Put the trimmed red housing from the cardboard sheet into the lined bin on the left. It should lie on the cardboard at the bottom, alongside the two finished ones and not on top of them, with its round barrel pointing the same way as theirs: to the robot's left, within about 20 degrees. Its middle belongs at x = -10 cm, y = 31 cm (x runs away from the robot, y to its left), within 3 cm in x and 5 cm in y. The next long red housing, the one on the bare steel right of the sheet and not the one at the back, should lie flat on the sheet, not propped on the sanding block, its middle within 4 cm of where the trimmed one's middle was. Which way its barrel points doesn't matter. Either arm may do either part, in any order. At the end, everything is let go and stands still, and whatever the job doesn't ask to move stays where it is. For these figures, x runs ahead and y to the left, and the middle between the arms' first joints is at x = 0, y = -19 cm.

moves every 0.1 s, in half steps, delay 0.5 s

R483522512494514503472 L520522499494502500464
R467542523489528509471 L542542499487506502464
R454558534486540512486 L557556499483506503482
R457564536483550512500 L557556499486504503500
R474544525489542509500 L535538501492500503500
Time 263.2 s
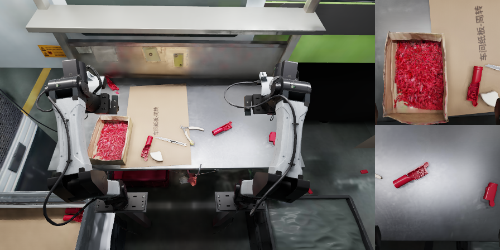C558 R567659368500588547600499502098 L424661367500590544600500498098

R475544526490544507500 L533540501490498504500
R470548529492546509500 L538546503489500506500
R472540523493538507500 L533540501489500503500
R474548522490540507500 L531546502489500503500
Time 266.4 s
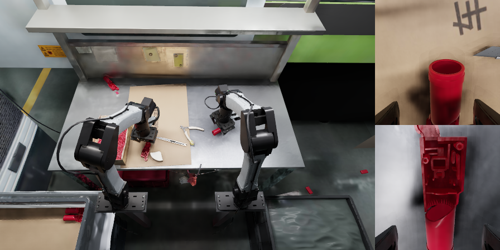C558 R542725385502600503550501413070 L454725364497600500598503480062

R489510500 L507508498
R489506503 L508506500
R489506503 L507506498
R489506503 L507504498
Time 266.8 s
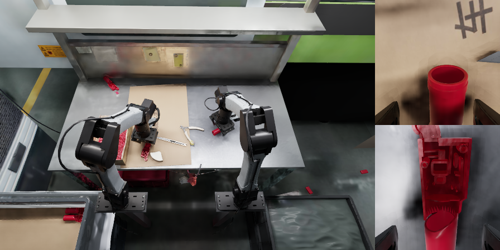C558 R543728385502600502550501413070 L454728364497600500598503480062

R489506503 L508504500
R489506503 L508504500
R490504502 L508504500
R493502502 L508504500
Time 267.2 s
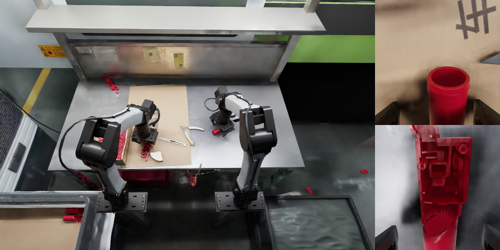C558 R542729384502600502550501413070 L454729364497600500598503480062

L508504500
L508504500
L506504500
hold
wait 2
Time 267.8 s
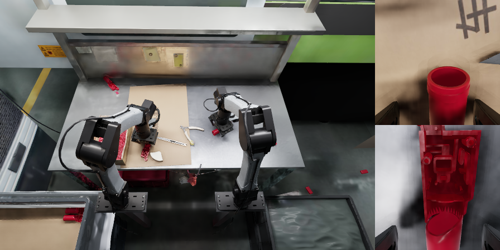C558 R541729385501600502550501414070 L454729364497600500598503480062

R500500500500500500460 L501500499499500499460
R500500500500500500460 L501500499499500499460
R500500500500500500460 L503500500499500499460
R500500500500500500469 L503500500499500499475
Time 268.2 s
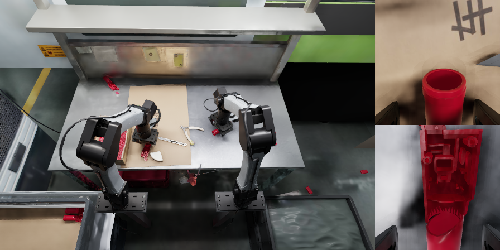C558 R541729385501600502550501414070 L455729364497600500598503480062

R500500500500500500475 L503500500499500499476
R500500500500500500475 L503500500499500499476
R500500500500500500475
R499478499 L501474501
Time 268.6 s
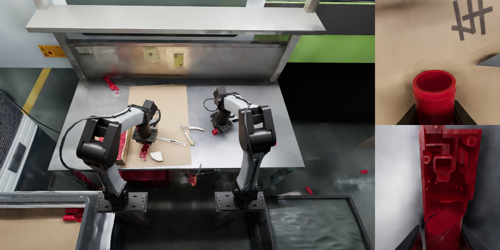C558 R541729385501600502550501414025 L455729364497600500598503480025

R496456499 L500450500
R484434499 L495408509501494499490
R473414511509500503490 L492372528511486497490
R465414514513498504490 L481366540518480495490
R462420514516496504490 L467378540521474495490
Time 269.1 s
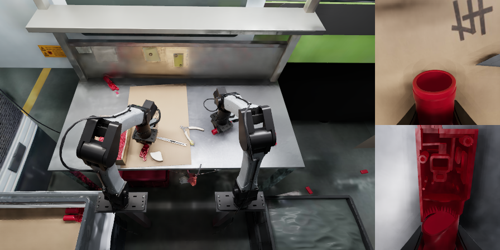C558 R541729385501600502550501414025 L455729364497600499598503480025

R463430509513496504490 L455396529517470497490
R460436504511496503490 L441414521514470497490
R458440504511496503490 L428424520516470498490
R456440503513496504490 L420432518516472498490
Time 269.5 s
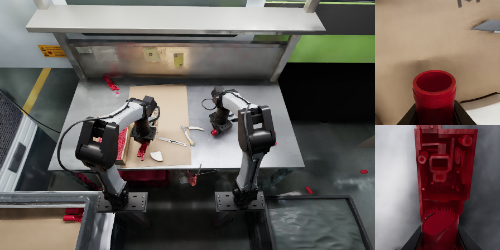C558 R539725381502600496551496414025 L454719361495600492598503481025

R456444503513498504490 L417442512514474500490
R458444501513498504490 L414452506514476500490
R455446501511498503490 L412458502514478500490
R456448500511498503490 L411462495513478501490
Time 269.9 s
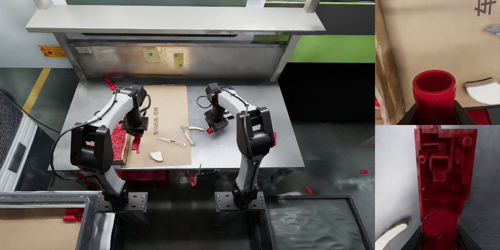C558 R531719380502600497555497417025 L445706364497600493600503499025

R455450501513498504490 L411466490513480501490
R458454498510498504490 L412470485511480503490
R456456497510498504490 L413474478511480503490
R455458498510498504490 L416478472510480504490
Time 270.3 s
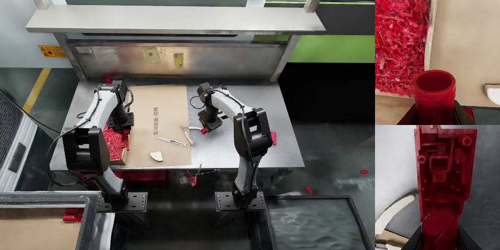C558 R525716378502600497558497418025 L433703364498600494599503515025

R453460497509496503490 L417480465510482504490
R453464497507496501490 L420486457507482504490
R453468497507496501490 L422490451506482503490
R456476497 L425492451504482504490
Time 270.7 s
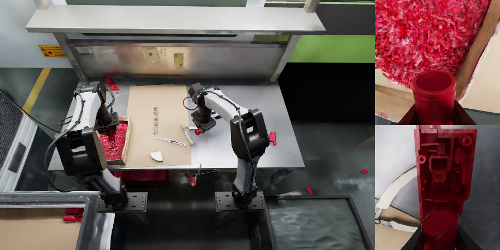C558 R517714376501600499560498420025 L418701362499600495595502530025

R457480495503498500490 L427492450506480506490
R457482495503498500490 L428494445506480506490
R457480495506498500490 L429494441506480506490
R456480494506496500490 L433494437506482506490
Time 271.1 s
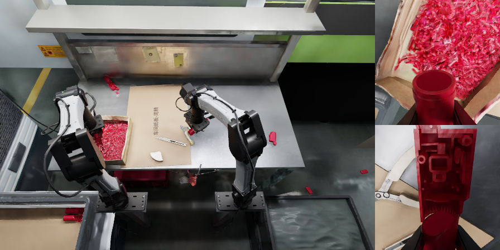C558 R508710374500600501564501423025 L403701356500600495589502545025

R455480496 L437494435506482506490
R456482497506498500490 L439494434503482506490
R457484495504498498490 L444494431503482506490
R457482495504496498490 L447498428503480506490
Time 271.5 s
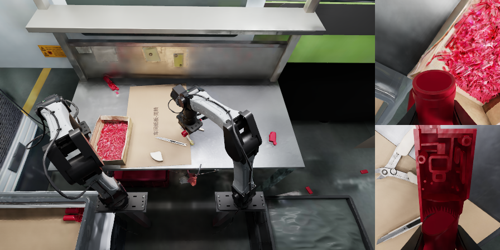C558 R502710371500600501566500425025 L393702349501600496582501557025

R458482498 L449500426503480506490
R458484498506496500490 L456502422503480506490
R457484495 L458504419502482504490
R457484495506496500490 L463506418500482503490
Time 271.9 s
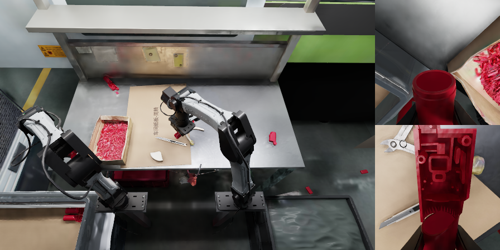C558 R494709369500600501569501427025 L382703339502600496573501568025

R456484497506496500490 L465508417502482504490
R456486497506496500490 L472514416500482503490
R456486497 L477516414499480501490
R457488495504496498490 L482518414500480500490
